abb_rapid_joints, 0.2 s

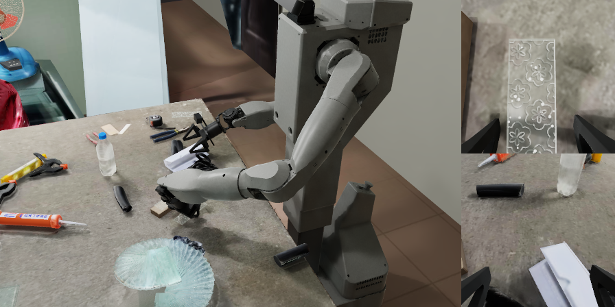R joints 32 -4 -3 125 -4 -27 0, 437 -247 125, 91 1 -41, 1 -100 2, 89. L joints 57 28 -88 -71 2 -19 74, 516 31 14, -42 -29 -86, -56 83 -1, 65. Camera 874 1507 1312, -27 -78 -56, -94 33 0
T_ROB_R: MoveAbsJ [31.8,-4.4,-3.1,124.7,-3.8,-27.4,0.5], vmax, fine, tool0;
T_ROB_R: g_MoveTo 89.0;
T_ROB_L: MoveAbsJ [57.1,28.4,-88.2,-70.9,1.5,-19.2,74.1], vmax, fine, tool0;
T_ROB_L: g_MoveTo 65.4;

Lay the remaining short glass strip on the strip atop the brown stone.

T_ROB_R: MoveAbsJ [31.6,-4.3,-3.0,124.9,-3.8,-27.7,0.4], vmax, fine, tool0;
T_ROB_R: g_MoveTo 88.9;
T_ROB_L: MoveAbsJ [56.6,28.0,-88.5,-70.6,1.0,-18.8,73.8], vmax, fine, tool0;
T_ROB_L: g_MoveTo 64.4;
